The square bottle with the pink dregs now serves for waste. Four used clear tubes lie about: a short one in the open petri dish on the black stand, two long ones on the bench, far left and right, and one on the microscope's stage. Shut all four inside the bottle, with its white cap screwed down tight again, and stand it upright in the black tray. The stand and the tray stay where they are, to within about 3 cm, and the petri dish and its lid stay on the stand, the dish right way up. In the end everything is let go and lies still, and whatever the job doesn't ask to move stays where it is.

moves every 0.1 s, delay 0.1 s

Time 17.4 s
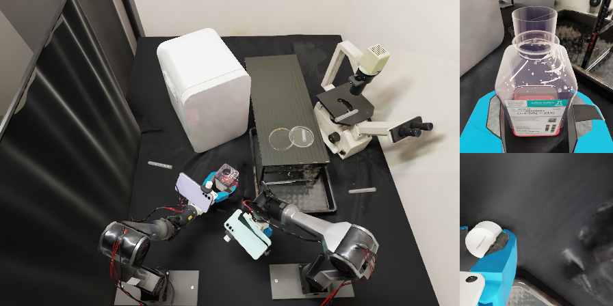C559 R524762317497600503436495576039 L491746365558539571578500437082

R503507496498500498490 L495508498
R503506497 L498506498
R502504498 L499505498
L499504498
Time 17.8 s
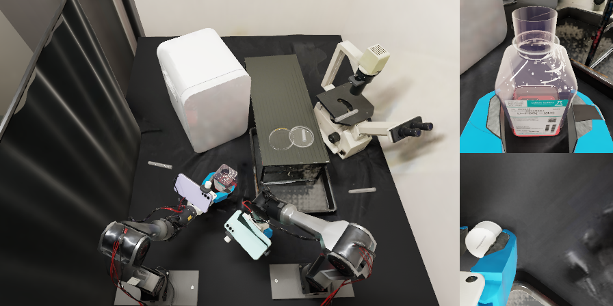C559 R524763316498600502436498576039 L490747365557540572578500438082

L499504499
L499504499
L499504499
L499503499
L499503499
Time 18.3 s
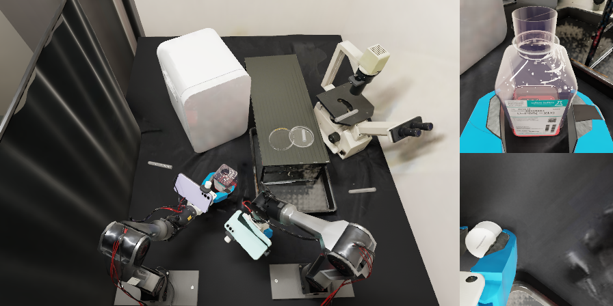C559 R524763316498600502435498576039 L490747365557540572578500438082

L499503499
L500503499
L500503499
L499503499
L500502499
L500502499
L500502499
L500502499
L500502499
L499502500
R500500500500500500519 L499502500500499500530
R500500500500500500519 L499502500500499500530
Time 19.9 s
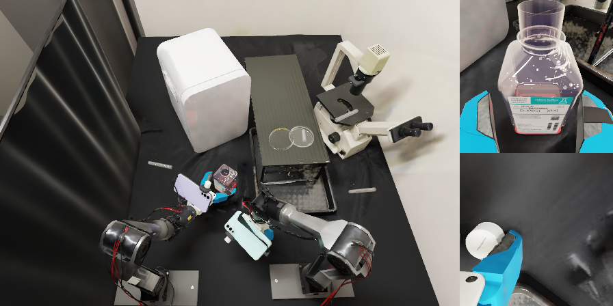C559 R525764315499600501435498576056 L490749365556541572579499439110

R499497501 L502498499
R500476502501499501500 L493485486
R502455503501497501500 L483473473500501499500
R507455505502489502500 L470479472496495498500
R512466505503482503500 L463494477492490498500
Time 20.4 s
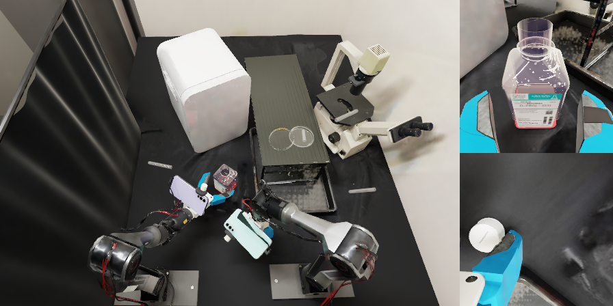C559 R524757317498600502433497574056 L487742360558539572578499438110

R518479508504478503500 L460508488489485497500
R519484511505477502500 L461513495488483496500
R523487513506477500487 L463513501488482495500
R526488514506477498487 L463511504488481494500
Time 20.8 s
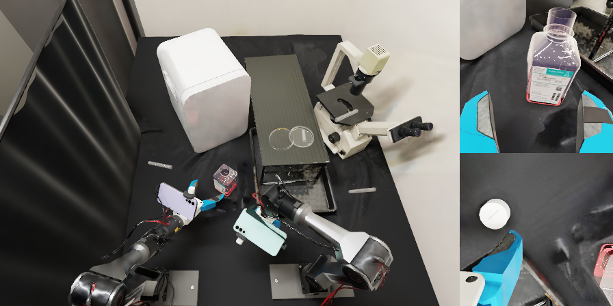C559 R529751320493600506418491556053 L476743355549545575586490450110

R530489517506477496487 L463509507488480493500
R532490518507477494492 L464508510489479493500
R535490519507478492495 L465504513490479493488
R537490520506478491500 L466501515491480493488
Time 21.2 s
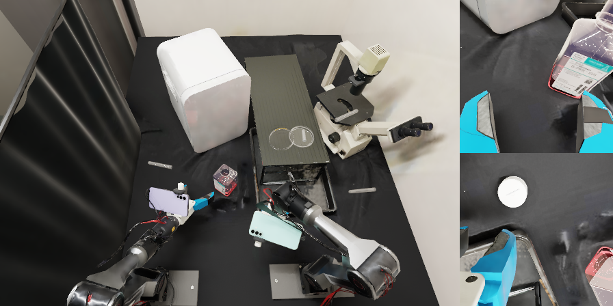C559 R537749327495599511406491532037 L465748356536554576593479471107

R540491521505479490500 L468499516491480493472
R542491521505479489500 L469499516490480492477
R543491520504480487500 L469500516490480492468
R544491519503480486500 L470501515489480492478
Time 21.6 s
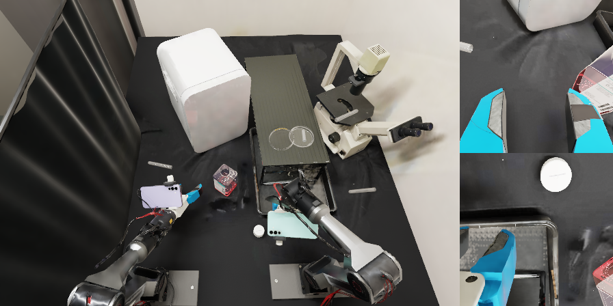C559 R550747334502599515400501508036 L456749360524559577596472492071

R531492513502487490500 L479502510492486494490
R532492512501487490500 L479502509492486494488
R536492513500486488500 L477502511492484494488
R530493510500489490500 L481501509493487495495
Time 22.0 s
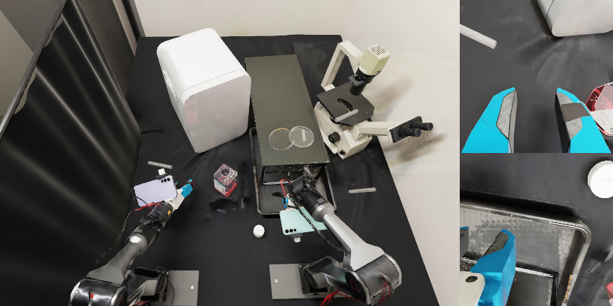C559 R561745340511598518401513490036 L450750363515565574593466511046

R533493511499488489500 L481500510493486494500
R537493513498487487500 L479500511491484493500
R529494510499490490500 L483500509493487494500
R531493512498489489500 L483500509492486493500
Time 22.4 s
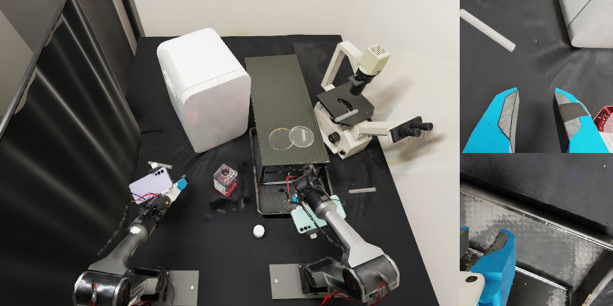C559 R571744343520596519406525475036 L444750366508570571589463527044

R536493514497487487500 L481500510491485492500
R541492516496484485500 L478500512490482491500
R543491518496483484500 L479500513490482491500
R542491518495483484500 L480500513490482491500
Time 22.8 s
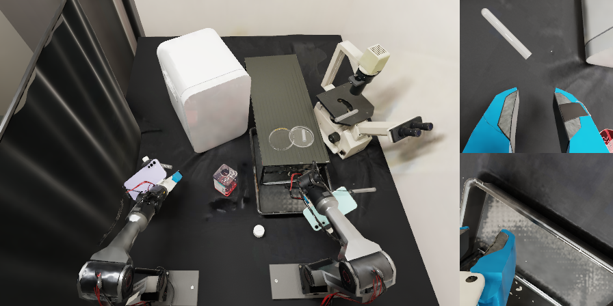C559 R583744346531594517416535460036 L438750370502576565580460544044

R541491517494483485500 L479500512489481490500
R540492516493483485500 L480500512489481489500
R539493515492483486500 L481500512489481489500
R537494515491484486500 L483501511490481488500
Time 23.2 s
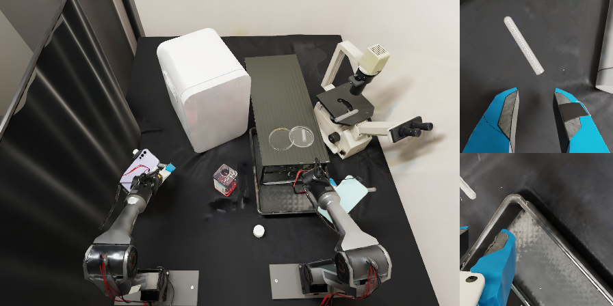C559 R595743350543589516432543440036 L432750375497583556566459563044

R535495515491484487500 L483501511490481488500
R533496515490483487500 L484501511490482487500
R532497515490483488500 L484501511490482487500
R531498515489483488500 L485501511490482487500
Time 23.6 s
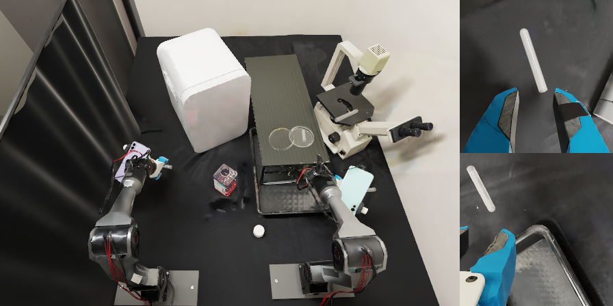C559 R606744354552584513452542423036 L426750380497588547547460579044

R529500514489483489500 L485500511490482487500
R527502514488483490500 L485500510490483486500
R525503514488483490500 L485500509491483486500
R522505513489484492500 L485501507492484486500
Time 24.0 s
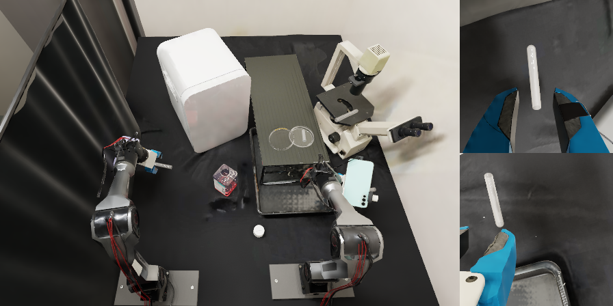C559 R614746357559580512473533410036 L420751386500593538526464590044

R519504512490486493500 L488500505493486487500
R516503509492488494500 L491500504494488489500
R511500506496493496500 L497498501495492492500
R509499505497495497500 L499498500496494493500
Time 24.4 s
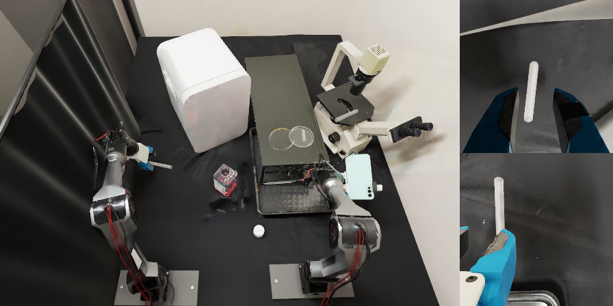C559 R619749360562578512490523403036 L414752389504595531509468594044

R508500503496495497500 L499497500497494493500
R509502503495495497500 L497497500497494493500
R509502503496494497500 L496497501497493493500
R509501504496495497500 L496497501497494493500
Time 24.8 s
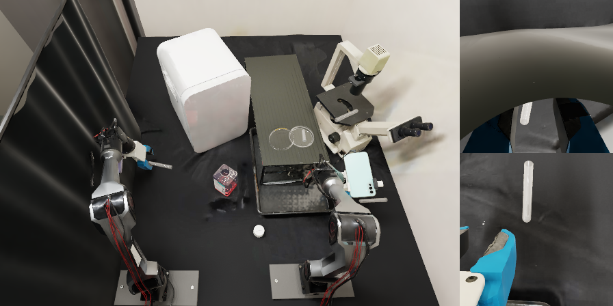C559 R620751361563577512497518402036 L412752390507595529501471596044

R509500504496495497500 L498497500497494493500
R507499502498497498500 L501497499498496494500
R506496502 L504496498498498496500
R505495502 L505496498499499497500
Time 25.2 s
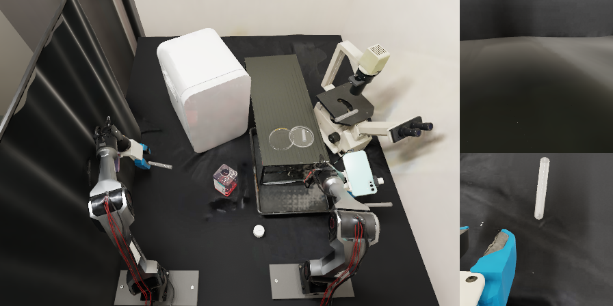C559 R621753362563576512503513401036 L410752391510596527495473596044

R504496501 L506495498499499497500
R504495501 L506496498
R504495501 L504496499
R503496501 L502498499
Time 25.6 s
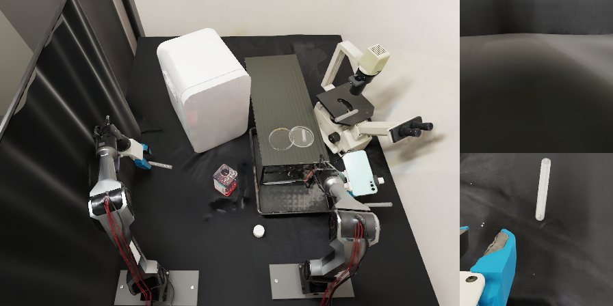C559 R622753362564576513503513401036 L411752391511596527494474596044

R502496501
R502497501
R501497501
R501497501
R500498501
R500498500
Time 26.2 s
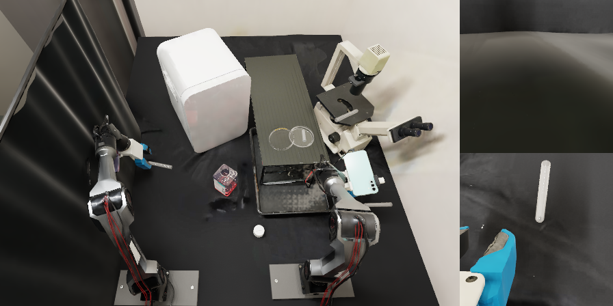C559 R622752362564576513503514401036 L411751390512596527494474596044

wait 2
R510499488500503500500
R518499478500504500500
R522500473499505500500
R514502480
